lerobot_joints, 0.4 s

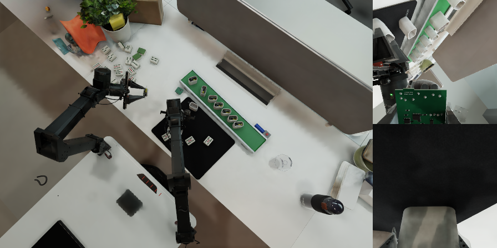R joints 48 148 138 -55 6 -164, 416 127 38, 35 23 -91, -51 86 2, 49. L joints 21 72 48 -18 56 -100, 342 281 194, 67 -63 -40, 70 35 62, 38. Camera 208 -118 1071, 18 16 -97, 68 -74 0
{"right_j1.pos": 48.2, "right_j2.pos": 147.6, "right_j3.pos": 137.6, "right_j4.pos": -55.1, "right_j5.pos": 6.2, "right_j6.pos": -163.9, "right_grip.pos": 56, "left_j1.pos": 21.3, "left_j2.pos": 71.7, "left_j3.pos": 47.8, "left_j4.pos": -17.5, "left_j5.pos": 56.3, "left_j6.pos": -99.7, "left_grip.pos": 43}

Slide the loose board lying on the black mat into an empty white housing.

{"right_j1.pos": 48.2, "right_j2.pos": 147.2, "right_j3.pos": 138.2, "right_j4.pos": -57.1, "right_j5.pos": 8.1, "right_j6.pos": -162.8, "right_grip.pos": 40, "left_j1.pos": 21.3, "left_j2.pos": 71.7, "left_j3.pos": 47.8, "left_j4.pos": -17.5, "left_j5.pos": 56.3, "left_j6.pos": -99.7, "left_grip.pos": 30}
